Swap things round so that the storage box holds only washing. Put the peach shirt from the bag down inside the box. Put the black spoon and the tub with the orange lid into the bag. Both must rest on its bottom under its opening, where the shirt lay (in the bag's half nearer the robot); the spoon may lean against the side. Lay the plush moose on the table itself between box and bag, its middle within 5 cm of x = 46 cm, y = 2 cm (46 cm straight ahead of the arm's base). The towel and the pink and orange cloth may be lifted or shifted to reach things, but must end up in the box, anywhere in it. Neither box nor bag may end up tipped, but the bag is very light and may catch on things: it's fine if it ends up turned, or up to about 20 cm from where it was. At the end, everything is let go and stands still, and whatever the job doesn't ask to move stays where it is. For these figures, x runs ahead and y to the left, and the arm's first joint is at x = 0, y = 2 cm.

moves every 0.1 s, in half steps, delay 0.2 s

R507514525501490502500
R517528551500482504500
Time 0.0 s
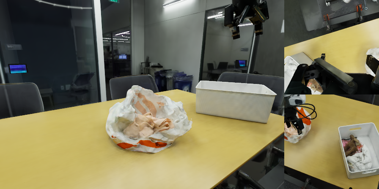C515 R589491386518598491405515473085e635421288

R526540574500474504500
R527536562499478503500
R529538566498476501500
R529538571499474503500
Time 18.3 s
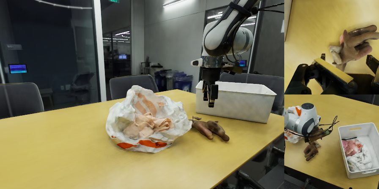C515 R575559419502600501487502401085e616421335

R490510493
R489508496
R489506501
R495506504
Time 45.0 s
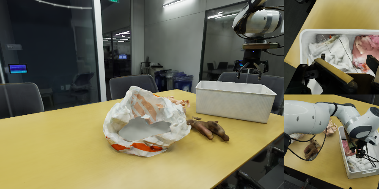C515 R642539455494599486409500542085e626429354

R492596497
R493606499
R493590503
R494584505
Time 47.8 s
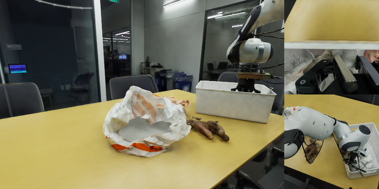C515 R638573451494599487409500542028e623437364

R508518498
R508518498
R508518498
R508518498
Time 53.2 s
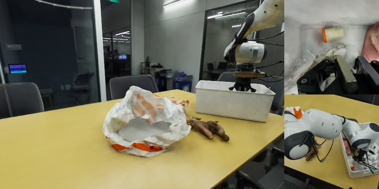C515 R643573464495599486409501541026e624446373

R499498498500502500537
R500498500500502500527
R500498500500502500518
R500500500500500500510
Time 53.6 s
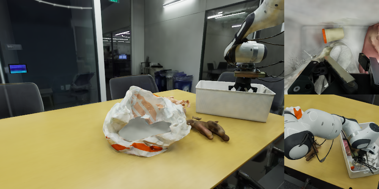C515 R643573464494599486409501541063e624446373

hold
hold
hold
hold
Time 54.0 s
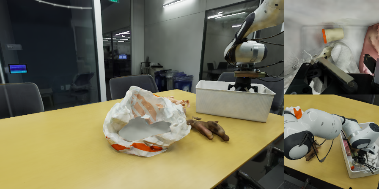C515 R643573464494599486409500541077e624446373

hold
hold
hold
hold
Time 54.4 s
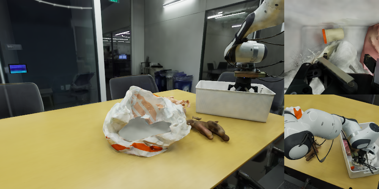C515 R643573464494599486409501541077e624445373

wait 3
R500462500
R500424500
R502390495
R506368489
R519382460494492501500
R530406433487484501500
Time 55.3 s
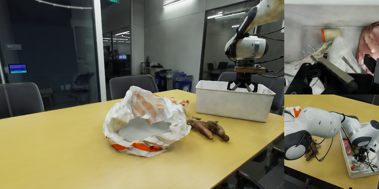C515 R641565465493599487409498541077e625442370

R528448438487484501500
R524480453491488500500
R516498473494492496500
R512506483496494495500
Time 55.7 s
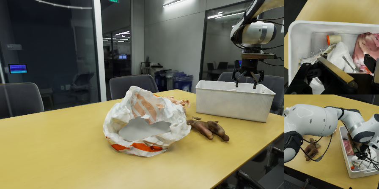C515 R643550459490598484407497537077e626436362

R510504489496496495500
R510502493497496495500
R509500496497498495500
R505500497
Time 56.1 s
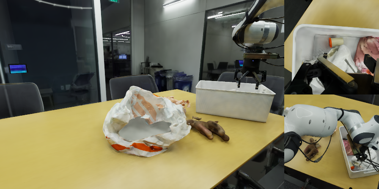C515 R644550457490598483406497535077e627435361

hold
hold
hold
hold
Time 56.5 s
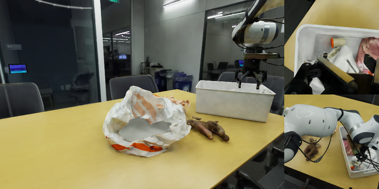C515 R645550456492598482406499534077e627435361

hold
hold
R496528491501494502500
R493556481501488502500
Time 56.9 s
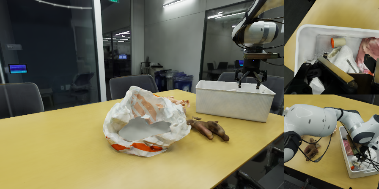C515 R645550456493598482406499534077e626435361

R493574475502484504500
R492592477504480503500
R492600482504478505500
R492578493506482504500
R493574499506488504500
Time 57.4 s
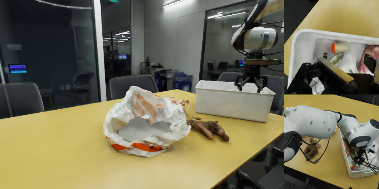C515 R645559451493598480404499528077e626436362

R495572504506494504500
R496554506506496504500
R495556509505498506500
R494554511505498506500
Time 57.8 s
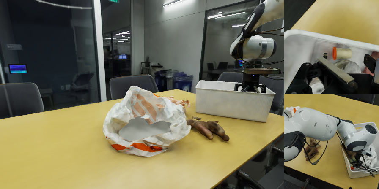C515 R644570449495598480403500523077e625438365

R493554514505498506500
R493544514505500506500
R496542515506500508500
R497538517508500507500
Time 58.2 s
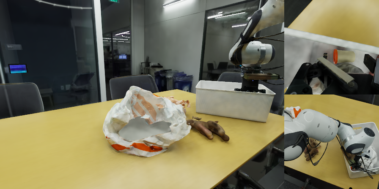C515 R644576448496598479402500522077e625440368

R497534517508500507500
R496534515506500508500
R493532514506500508500
R494532516506500508500
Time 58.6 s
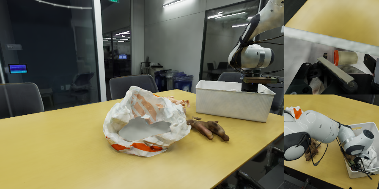C515 R644580448496598479402500521077e625442370

R494532516505500506500
R494528516505500506500
R495522518505502506460
R495518518506502508460
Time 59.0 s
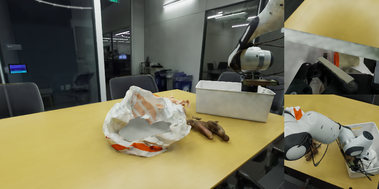C515 R644583448496598479402500521077e625443371

R495514518506502508460
R495514518506500508460
R495512518505500506460
R495514518505500506460
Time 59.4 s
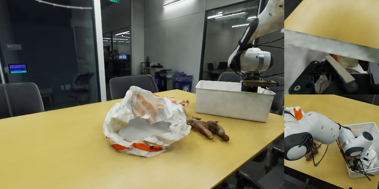C515 R644583448495598479402500522054e625444371

R494514516506500504460
R494514516506500504460
R495514513504500505490
R494514511
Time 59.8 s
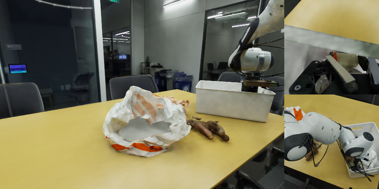C515 R644583449494598480402499522053e626444371

R496514511
R496514511
R496514511
R496514511
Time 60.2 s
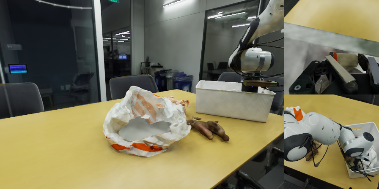C515 R644583449494598481402498522053e626444371

R496514511
R496514511
R496514511
R496514511
R496514511
R496514511
R496482511
R495452509
R494422507
R495396503
R496370497
R502356495
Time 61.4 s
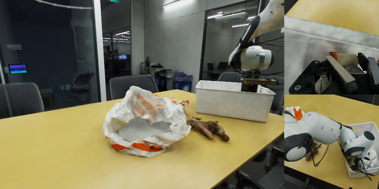C515 R644580451493598482402497522053e626442370

R506344493
R507336492
R486342480500502496490
R465352468501502493490
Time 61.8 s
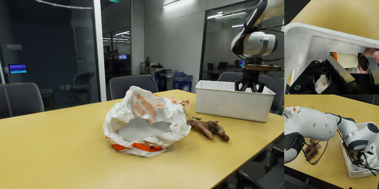C515 R643561452491598483402494520053e627435362

R440394453503502492490
R421434440504500494490
R413468428504500494490
R441486439504502494490
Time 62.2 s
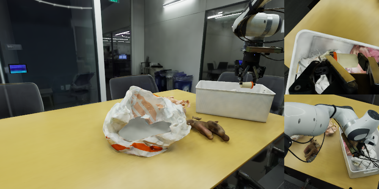C515 R638542452491599486402494520053e627429352

R444494442506502493490
R442494443508502494490
R432494439510502493490
R446490450508502494490
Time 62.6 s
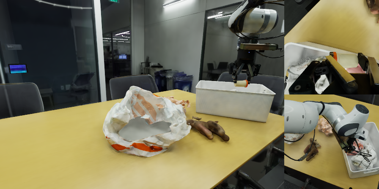C515 R627540445492599486402495518053e625424344

R442488448510502493490
R440488447511502495490
R430490440513502494490
R448490449509502496490
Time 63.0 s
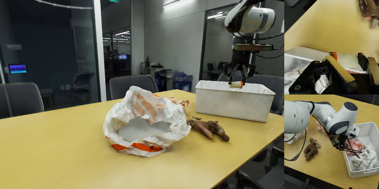C515 R617540439494599489402495517053e624422338

R445490448511502495490
R442490448511502495490
R433492443513500494490
R448492451508502494490
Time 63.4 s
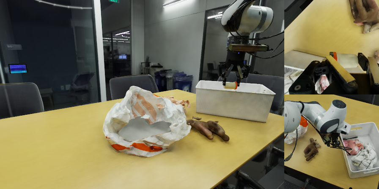C515 R607540434494600493401495516053e624420332

R446490450511502495490
R442490452511502495490
R433492447513502494490
R450492455509502496490
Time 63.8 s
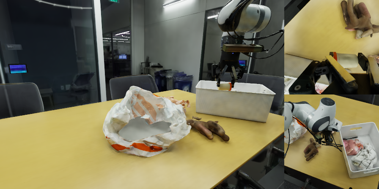C515 R597540428495600496401496515053e623419327

R447492452511502495490
R445492453512502497490
R434492449514500496490
R449492458510502498490
